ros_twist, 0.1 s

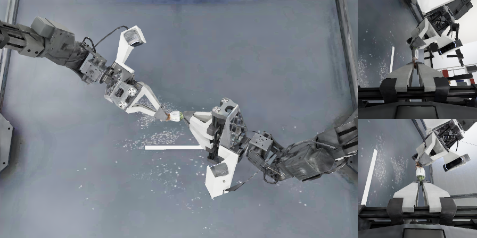R 46 -32 104, 52 81 -26, 45 0 90, 3. L 50 39 105, -53 -81 -24, -43 1 90, 4. Camera -169 -9 788, 29 1 -96, 0 -100 -1

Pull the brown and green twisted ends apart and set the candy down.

right_twist: {linear: {x: -0.001, y: -0.004, z: 0.002}, angular: {x: 0.00, y: 0.00, z: 0.00}}
right_gripper: {position: 0.000}
left_twist: {linear: {x: 0.000, y: -0.003, z: -0.004}, angular: {x: 0.00, y: 0.00, z: 0.00}}
left_gripper: {position: 0.000}
